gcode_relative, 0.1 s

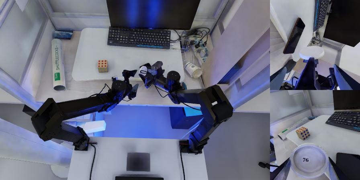R 366 -26 164, 58 80 -15, 75 -60 -26, 66. L 316 17 181, 80 -53 -30, 42 12 90, 87. Camera -140 25 930, 46 0 -89, 2 -100 1

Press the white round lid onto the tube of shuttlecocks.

T1 G91 G1 X0.1 Y-0.1 Z0.4 A-0.1 B0.0 C0.1 S50.1
